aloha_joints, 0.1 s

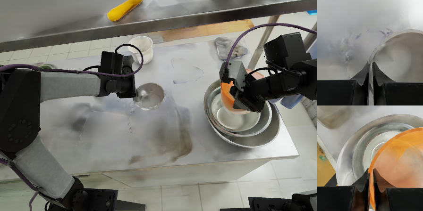R joints 12 81 54 -36 -28 -50, 291 -178 217, 28 55 -79, 92 -38 7, 5. L joints -14 107 57 -1 3 -13, 407 183 128, 59 -21 -78, -10 -98 19, 3. Camera -5 -8 708, 51 13 -85, 6 -99 -12
[-0.239, 1.869, 0.990, -0.023, 0.061, -0.224, 0.04, 0.216, 1.421, 0.936, -0.622, -0.490, -0.871, 0.06]

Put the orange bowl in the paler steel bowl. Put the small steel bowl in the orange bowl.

[-0.261, 1.796, 0.963, -0.040, 0.038, -0.250, 0.00, 0.166, 1.435, 0.769, -0.419, -0.544, -0.949, 0.00]
